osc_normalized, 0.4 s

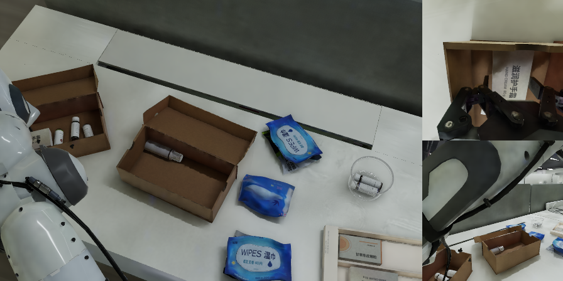R 470 587 26, 0 0 -100, 81 59 -1, 70. Camera -11 -160 1253, 47 17 -86, 34 -94 0

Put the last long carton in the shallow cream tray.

[0.002, 0.000, -0.003, 0.000, 0.000, 0.000, -0.71]
